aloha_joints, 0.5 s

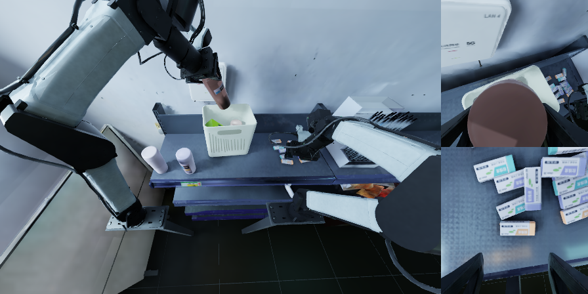R joints -12 67 43 -53 0 -1, 216 -354 79, 22 -4 -98, -18 -98 0, 68. L joints -38 106 131 -69 3 -24, 361 19 360, 54 -48 -69, -36 -87 32, 63. Camera -83 3 553, 61 -3 -79, -3 -100 2
[-0.657, 1.844, 2.281, -1.198, 0.047, -0.415, 0.64, -0.203, 1.176, 0.759, -0.931, -0.002, -0.024, 0.70]

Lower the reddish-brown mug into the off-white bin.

[-0.712, 1.918, 2.192, -1.182, -0.062, -0.389, 0.45, -0.221, 1.288, 0.635, -0.714, -0.007, -0.042, 0.69]
